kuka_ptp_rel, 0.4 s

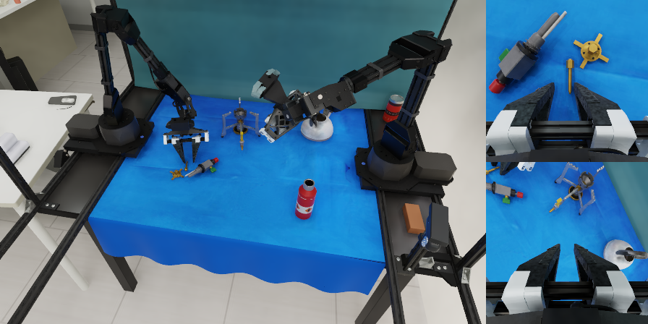R joints 33 0 14 -49 78 68, -74 -82 229, 57 44 -70, 80 -48 35, 20. L joints 12 9 54 -59 43 140, -61 201 17, -56 -16 -81, -23 97 -3, 27. Camera -819 -128 792, 70 13 -70, 17 -99 -1

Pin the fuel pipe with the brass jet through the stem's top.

R: GRIP(20.5)
L: PTP_REL {A1 -0.02, A2 -0.12, A3 -0.02, A4 0.15, A5 0.08, A6 -0.20}
L: GRIP(26.4)
